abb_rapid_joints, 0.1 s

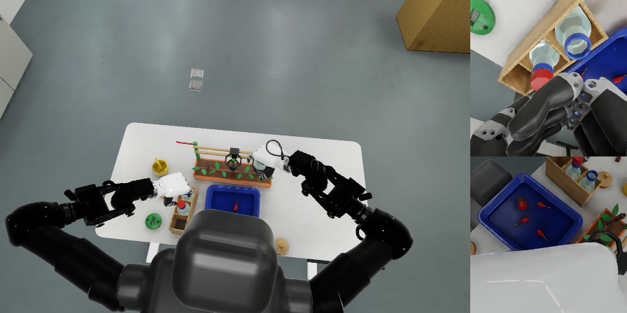R joints 78 -49 20 99 -83 31 -4, 399 -89 265, -28 42 -86, 77 63 6, 66, tips -37 117 193, -32 202 194, -41 131 146, -61 134 136, -82 139 129. L joints -78 64 11 -116 101 -8 -1, 304 171 161, -33 -24 -91, 64 -77 -3, 44, tips 52 106 186, 55 185 196, 56 125 144, 76 130 135, 97 134 126. Camera -5 -34 1180, 44 2 -90, 8 -100 2
T_ROB_R: MoveAbsJ [77.6,-49.0,20.4,99.2,-82.8,30.9,-3.9], vmax, fine, tool0;
T_ROB_R: g_MoveTo 65.9;
T_ROB_R: Set_thumb [-36.7,117.2,193.2];
T_ROB_R: Set_index [-32.0,202.2,194.0];
T_ROB_R: Set_middle [-41.3,130.6,145.7];
T_ROB_R: Set_ring [-61.4,133.7,136.2];
T_ROB_R: Set_little [-82.3,139.4,128.5];
T_ROB_L: MoveAbsJ [-78.4,63.6,11.3,-116.0,101.3,-7.6,-0.8], vmax, fine, tool0;
T_ROB_L: g_MoveTo 44.5;
T_ROB_L: Set_thumb [51.9,105.7,185.6];
T_ROB_L: Set_index [55.2,184.6,196.3];
T_ROB_L: Set_middle [55.8,124.6,143.6];
T_ROB_L: Set_ring [76.4,129.7,134.6];
T_ROB_L: Set_little [96.7,133.7,125.5];

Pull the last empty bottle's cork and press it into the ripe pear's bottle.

T_ROB_R: MoveAbsJ [69.5,-54.0,22.7,99.0,-72.0,25.3,2.3], vmax, fine, tool0;
T_ROB_R: g_MoveTo 71.3;
T_ROB_R: Set_index [-32.0,202.1,194.0];
T_ROB_L: MoveAbsJ [-76.9,67.0,11.8,-114.9,103.0,-4.0,-3.0], vmax, fine, tool0;
T_ROB_L: g_MoveTo 50.1;
T_ROB_L: Set_thumb [51.9,106.4,185.6];
T_ROB_L: Set_index [55.2,184.2,196.3];
